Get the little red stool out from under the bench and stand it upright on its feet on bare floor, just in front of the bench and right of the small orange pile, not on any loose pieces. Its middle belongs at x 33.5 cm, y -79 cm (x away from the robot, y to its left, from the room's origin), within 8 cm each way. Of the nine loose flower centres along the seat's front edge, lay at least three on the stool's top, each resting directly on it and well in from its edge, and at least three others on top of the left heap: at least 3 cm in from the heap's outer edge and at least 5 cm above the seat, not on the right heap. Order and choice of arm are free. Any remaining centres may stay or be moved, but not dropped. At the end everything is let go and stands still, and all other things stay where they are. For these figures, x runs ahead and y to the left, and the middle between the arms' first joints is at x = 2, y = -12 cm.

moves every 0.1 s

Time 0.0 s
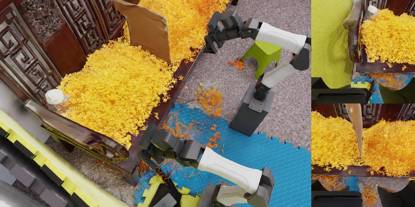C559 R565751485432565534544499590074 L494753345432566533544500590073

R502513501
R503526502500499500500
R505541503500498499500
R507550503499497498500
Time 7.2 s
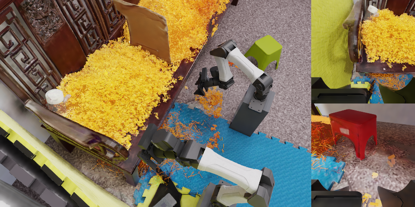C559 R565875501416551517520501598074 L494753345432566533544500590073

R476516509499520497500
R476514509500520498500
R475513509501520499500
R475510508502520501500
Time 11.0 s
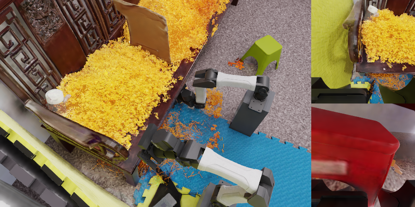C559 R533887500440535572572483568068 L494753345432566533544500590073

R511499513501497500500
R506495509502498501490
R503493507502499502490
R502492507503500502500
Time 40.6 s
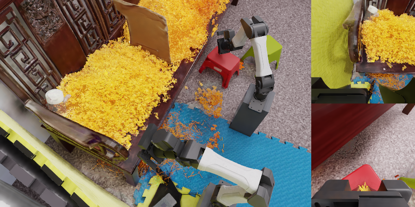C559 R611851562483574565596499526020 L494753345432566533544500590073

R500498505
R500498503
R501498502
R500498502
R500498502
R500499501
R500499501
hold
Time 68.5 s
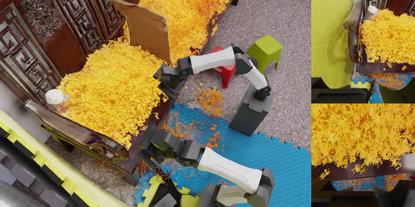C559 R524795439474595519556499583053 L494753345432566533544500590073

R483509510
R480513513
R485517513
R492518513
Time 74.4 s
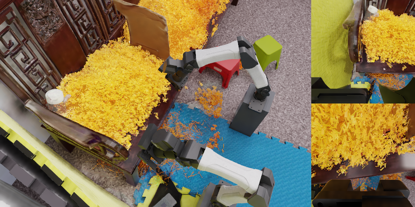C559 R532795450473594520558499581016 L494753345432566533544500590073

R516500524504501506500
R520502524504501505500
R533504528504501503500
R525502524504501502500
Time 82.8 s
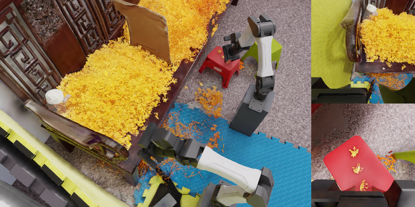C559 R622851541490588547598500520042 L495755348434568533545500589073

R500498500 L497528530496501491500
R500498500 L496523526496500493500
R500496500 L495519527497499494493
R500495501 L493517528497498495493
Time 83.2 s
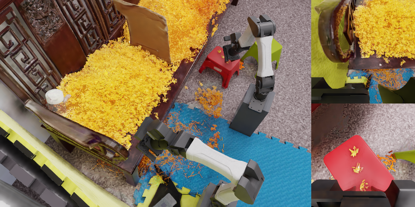C559 R622851541490588547598500520041 L495765356443576531548501588066

R500494501 L493518532497499494500
R501486501 L494524533496499492500
R502478500 L495526533496499492500
R502470501 L496527533495499491500
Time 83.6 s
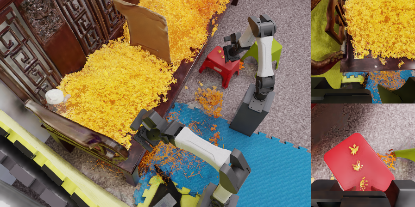C559 R623849539491589545598500520041 L493773367450582528549501587066

R499459500 L498527533495499491494
R497452497 L498528533495499491494
R495451491 L499529531495499490500
R492455485501500500509 L499528530495499490500
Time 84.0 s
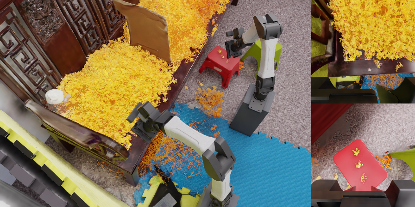C559 R622836539490587548598500520042 L492782379458588524551500586059

R488462481500500500509 L500526528495499491500
R487470478498500499505 L502523524495499492500
R491478482 L503517518496500493500
R495481486 L503515514496500494495
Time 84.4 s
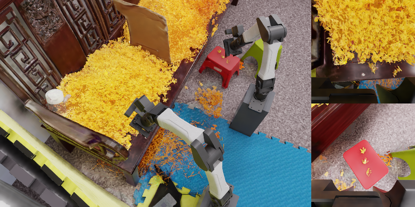C559 R618828534489587547597500523049 L491789386464591521551501586059

R497482488 L503513511497499494495
R497482489 L503513511497499495500
R496483492 L504512510498500495500
R496484493 L504512509498500495500
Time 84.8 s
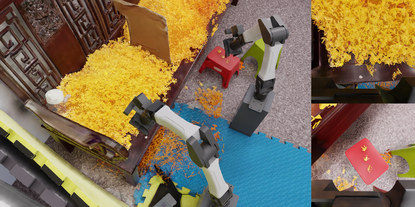C559 R617825531489588546598500522049 L491792389467593518551501586054

R497487495 L504509507498500496500
R498487495501502500505 L503509507499500496500
R497487495501502500505 L503509508498500496500
R497486495 L503510509498500496500
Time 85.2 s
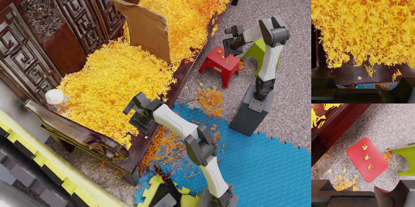C559 R616823529490588546598500521055 L490793391469593517551501586054

R497487497 L503509508499500497500
R498489499 L505508504499500497500
R500491499 L505506502
R500492499 L504505502
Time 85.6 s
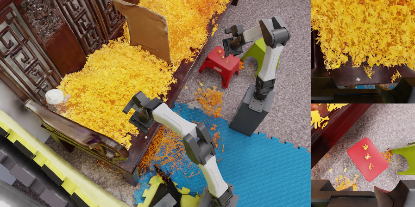C559 R616822528490588546598500521055 L490794392469594517551501586054

R500492500 L504505502
R499492501 L504505502
R499492501 L503505502
R499495501 L502504502
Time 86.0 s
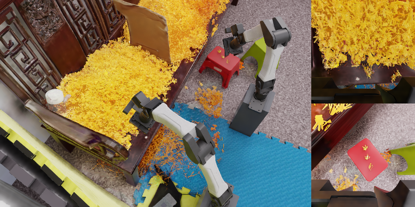C559 R616821528490588547598500520055 L491795392471594516551501586054

L501501502
hold
L499498501
hold
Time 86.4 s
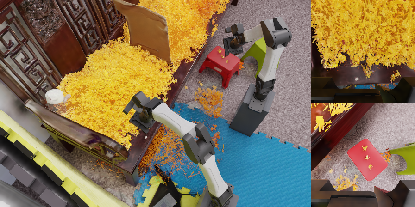C559 R616820528491588547598500520055 L492795392471594516551501586054

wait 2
L496503503
L492506507
L487512512500501500500
L485517513
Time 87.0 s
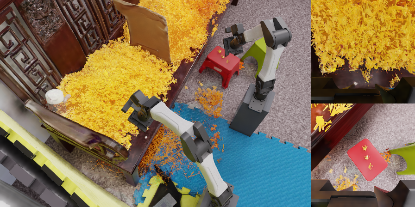C559 R616820528491588547598500520055 L489797396471594517551500586054

L489520508
L492520504
L494517501
L493514502
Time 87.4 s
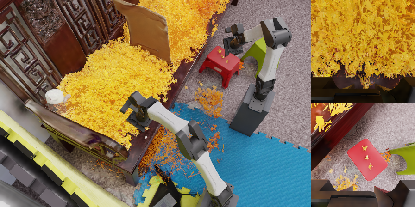C559 R616820528491588547598500520055 L488803397473595515551501586054

L493511502
L494511501
L495512500500501501495
L497513498500501500495
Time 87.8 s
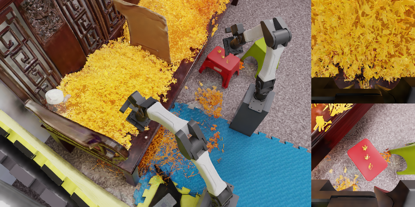C559 R616820528491588547598500520055 L486804399471594517551500586049

L498513496499501500493
L499511496499501500493
L499509496499501500493
L498508496499501500493
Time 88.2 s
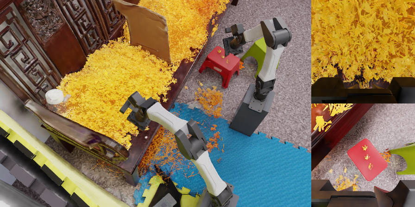C559 R616820528491588547598500520055 L486805399471594517551500586037

L499508495499501500495
L500507496499501500493
L500504498499501500493
L499500500500501500493
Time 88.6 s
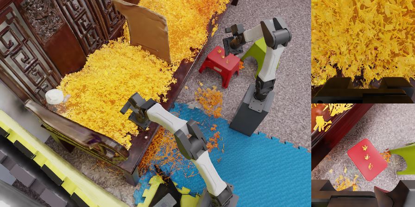C559 R616820528491588547598500520055 L487807398472594517552500585021

L499500500500500500493
L499500500500500500493
L499500500500500500493
L499500500500500500495
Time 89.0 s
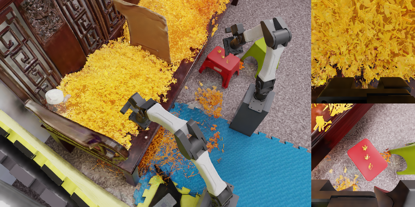C559 R616820528491588547598500520055 L487807398472594517553501585014

L499500500500500500495
L499500500500500500495
L499500500500500500495
L500500500500500500495
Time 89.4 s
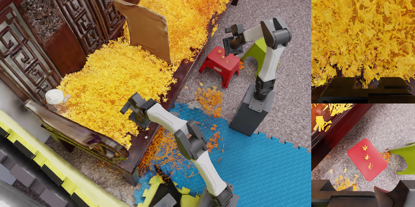C559 R616820528491588547598500520055 L487807398472594517553501585012

L500493500500499500507
L499486500
L500473500
L500462500
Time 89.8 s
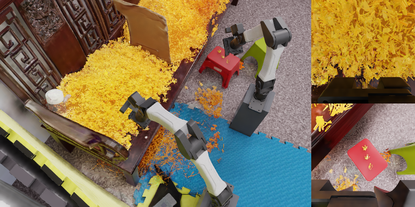C559 R616820528491588547598500520055 L486804399472594517553500585013

L501467499
L503478497
L505490494
L506493493
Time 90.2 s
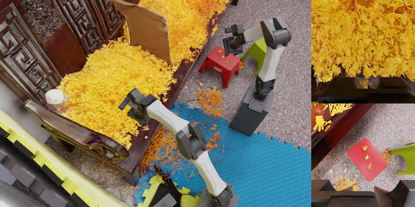C559 R616820528491588547598500520055 L486799399471594517553500585013

L504492496
L502492498
L501491499
L499491501
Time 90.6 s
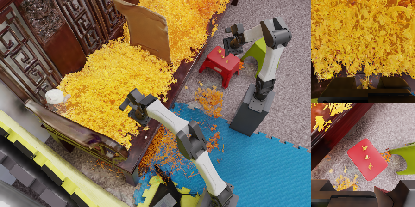C559 R616820528491588547598500520055 L487799398473595515553501585013

L499491502
L498491502
L498491502
L498492502
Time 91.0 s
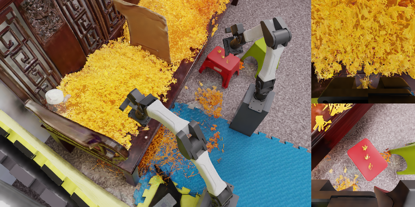C559 R616820528491588547598500520055 L487799398473595516552501585013

L498493502
L498496502
L499499501
hold
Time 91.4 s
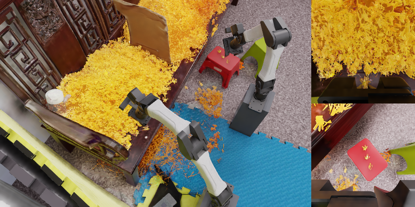C559 R616820528491588547598500520055 L487797398472594517552500585013

hold
L499501501
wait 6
L498496502502503502500
L497491503503506505500
L493482505506510509500
L491474506508514512500
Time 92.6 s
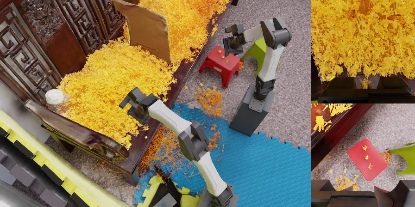C559 R616820528491588547598500520055 L485794399468592522556500583013

L478469509511513516500
L465467512513510518500
L456470513514507519500
L453473513514505519500
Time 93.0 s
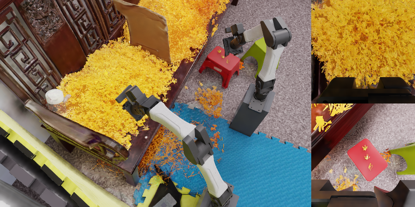C559 R616820528491588547598500520055 L474782402454581537562499579013

L456476514513505518500
L460476516513506518500
L471482514510506514500
L472490519508505512500
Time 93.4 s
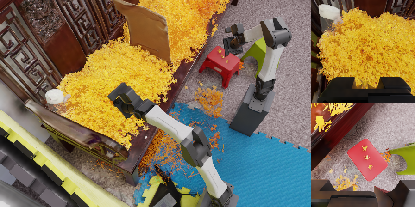C559 R616820528490588547598500520055 L461775406443566548563499577013

L471498522506504509500
L470503525504503507500
L470516526502503504500
L478531520499502501500
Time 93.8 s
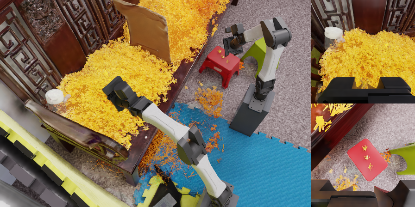C559 R616820528490588547598500520055 L452767413436554555565499576013

L485540514497502498500
L489541511496502497500
L491535509496502497500
L494531506496502498500
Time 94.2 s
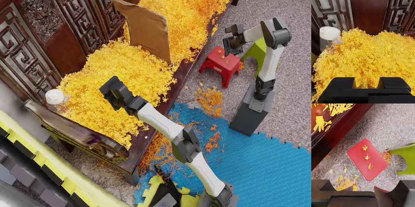C559 R616820528490588547598500520055 L447772417436553555565499576013

L498532502496502497500
L500535501495502496500
L499537501495501496500
L499539501495501496500
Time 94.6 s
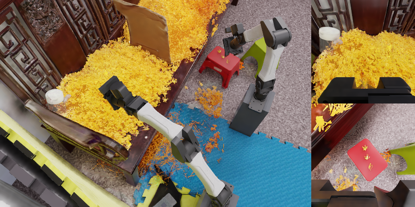C559 R616820528490588547598500520055 L447773417436554555565499576013

L499540502495501497500
L500536502496501497500
L500534501496501497500
L501536500495501496500
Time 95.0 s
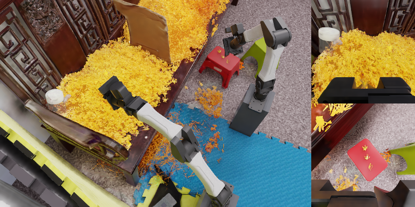C559 R616820528490588547598500520055 L446773418436552556565499576013

L502537499494501496500
L503538499494501495500
L503538499494501495500
L503535498494501495500
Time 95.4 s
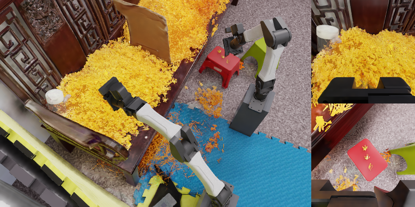C559 R616820528490588547598500520055 L446777418437554555565499576013

L503527498495501496500
L503513499498501498500
L502500499
L502494499
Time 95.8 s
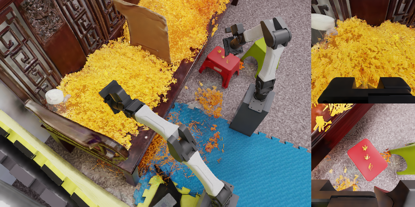C559 R616820528490588547598500520055 L446784418439558554566500575013

L502494499
L502493500
L502493500
L502493500
L502493499
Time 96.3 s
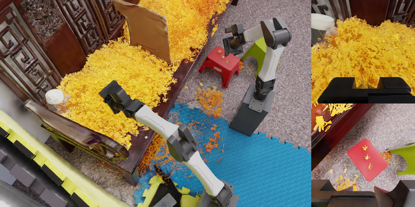C559 R616820528490588547598500520055 L446784418439558554566500575013

L501493499
L501494500
L501494500
L501494500
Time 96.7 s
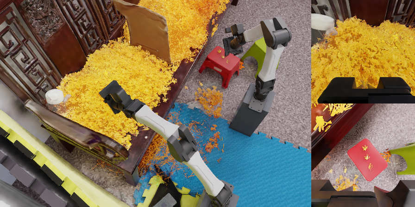C559 R616820528490588547598500520055 L447784418439558554566500575013

L501495500
L500495500
L499496500
L498496500
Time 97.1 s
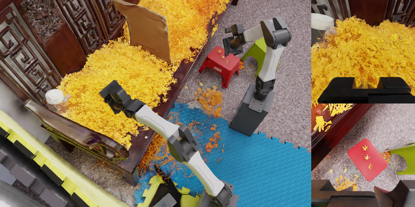C559 R616820528490588547598500520055 L447784418439558554566499575013

L498496500
L498496501500500501528
L498495501500500501528
L498496500500499501519
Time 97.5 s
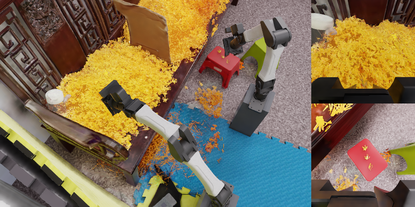C559 R616820528490588547598500520055 L448783417440559554567499575042

L497496501
L497495501
L497494501
L501484497
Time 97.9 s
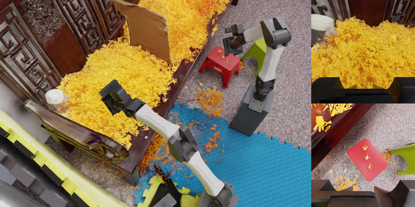C559 R616820528490588547598500520055 L448782417440559554567499575040

L507476492
L520471489499500500500
L531469488498501499500
L531476490497501498500
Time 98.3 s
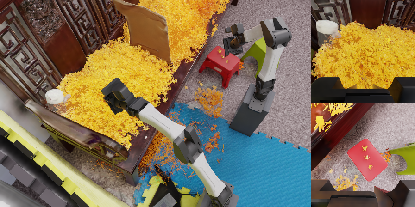C559 R616820528490588547598500520055 L453772413440559554566499575040

L537495497494503495505
L543514502491504492505
L548530502488504489500
L550534501487504488500
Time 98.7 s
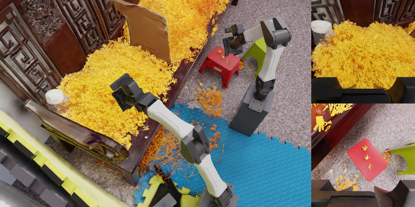C559 R616820528490588547598500520055 L465770415446564554570500571045

L549530499488503488500
L546522498489502490500
L545516497490502491506
L546514498491502491506
